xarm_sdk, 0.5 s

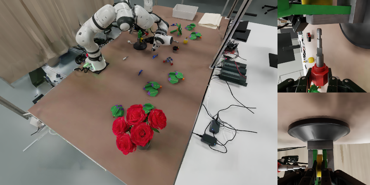R 229 -30 90, -94 13 -32, -15 -99 2, 12. L 204 103 96, 90 13 -41, -42 5 -90, 33. Camera 859 -1159 866, -32 51 -80, 86 50 -3
right.set_servo_cartesian([229.1, -29.9, 90.3, 177.2, 71.0, -11.2])
right.set_gripper_position(119)
left.set_servo_cartesian([204.2, 103.5, 96.2, -114.6, 5.8, -84.7])
left.set_gripper_position(318)

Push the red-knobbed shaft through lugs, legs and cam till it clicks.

right.set_servo_cartesian([215.7, -27.1, 91.9, 179.2, 70.9, -9.2])
right.set_gripper_position(3)
left.set_gripper_position(1)
